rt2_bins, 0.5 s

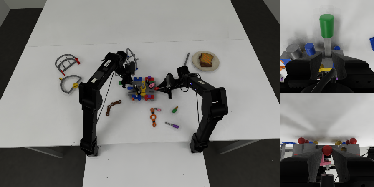R 348 -101 35, 7 87 -49, -100 7 -1, 20. L 398 70 45, -3 -41 -91, 100 -10 1, 23. Camera -170 9 908, 49 0 -87, -3 -100 -2

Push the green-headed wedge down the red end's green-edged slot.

0 127 125 129 127 129 128 154 128 134 143 129 129 128 188
